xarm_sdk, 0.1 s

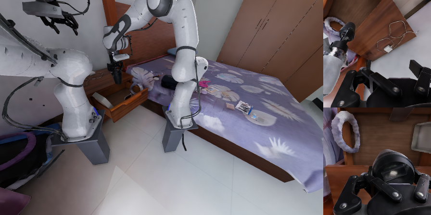R 459 145 105, 0 -1 -100, -71 71 -1, 86. L 350 365 397, 48 -2 -87, 0 100 -2, 88. Camera -507 3 538, 71 -25 -65, -22 -97 12
right.set_servo_cartesian([459.2, 144.5, 104.5, -179.7, -0.5, -135.0])
right.set_gripper_position(822)
left.set_servo_cartesian([350.3, 365.2, 396.7, -178.5, 28.9, -179.1])
left.set_gripper_position(847)

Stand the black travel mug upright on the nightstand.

right.set_servo_cartesian([474.6, 158.1, 116.7, -179.8, 0.0, -135.2])
right.set_gripper_position(438)
